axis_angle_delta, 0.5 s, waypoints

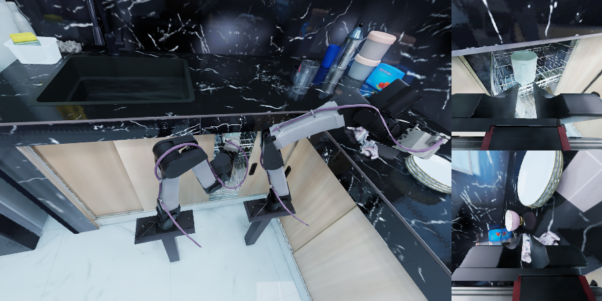R -40 -504 77, -24 -88 -41, -32 47 -82, 15. L 249 -79 -187, 91 -38 16, -39 -92 -1, 33. Camera -331 150 416, 65 -24 -72, -22 -97 11

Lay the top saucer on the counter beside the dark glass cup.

right position: -5.0 1.3 1.6; rotation: 0.07 -0.82 -0.57 27.1
left position: 0.0 0.0 0.0; rotation: -0.12 0.27 0.95 0.1; gripper: 3.4
